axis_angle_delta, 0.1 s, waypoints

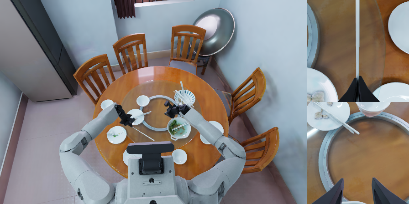R 661 -154 188, 38 56 -74, 83 -56 0, 39. L 574 144 133, -35 -45 -82, -80 60 1, 3. Camera -82 3 1459, 56 -3 -83, -6 -100 0

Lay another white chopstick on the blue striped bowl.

right position: -2.2 3.9 0.4; rotation: 0.84 0.35 -0.41 0.4; gripper: 4.0
left position: 2.8 -1.8 1.6; rotation: -0.12 -0.09 0.99 4.0; gripper: 0.0
